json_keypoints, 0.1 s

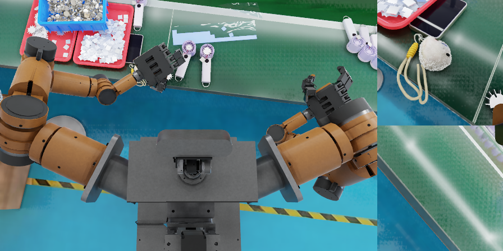R 345 -558 140, 79 -1 -61, -1 100 -3, 91, tips -95 -65 156, -133 -160 151, -109 -180 149, -37 -91 43, -19 -109 35. L 422 98 58, 30 -2 -96, 89 -37 28, 90, tips -95 65 156, -132 159 151, -107 180 149, -37 90 43, -19 109 35. Camera -154 20 1358, 23 -1 -97, 0 -100 1
{"right": {"points": [249.7, -557.2, 213.3, 345.1, -614.0, 141.4, 344.0, -502.7, 138.2], "thumb": [-94.6, -64.8, 156.3], "index": [-133.1, -159.5, 151.1], "middle": [-109.0, -180.2, 149.0], "ring": [-37.4, -90.6, 42.6], "little": [-19.0, -109.2, 34.8]}, "left": {"points": [386.7, 100.0, 172.4, 471.0, 77.7, 73.3, 373.3, 118.2, 42.3], "thumb": [-94.5, 65.2, 156.2], "index": [-131.5, 158.9, 151.0], "middle": [-107.5, 179.6, 149.2], "ring": [-36.8, 90.4, 42.6], "little": [-18.6, 109.2, 34.6]}}

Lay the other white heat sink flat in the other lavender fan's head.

{"right": {"points": [249.8, -557.2, 213.3, 345.2, -613.8, 141.4, 344.1, -503.0, 138.2], "thumb": [-94.5, -64.7, 156.3], "index": [-133.2, -159.5, 150.6], "middle": [-108.8, -179.8, 148.6], "ring": [-37.6, -90.7, 42.3], "little": [-19.2, -109.3, 34.3]}, "left": {"points": [381.2, 103.2, 170.2, 463.0, 85.4, 68.4, 363.4, 120.2, 40.7], "ring": [-37.1, 90.7, 42.3], "little": [-18.7, 109.4, 34.6]}}
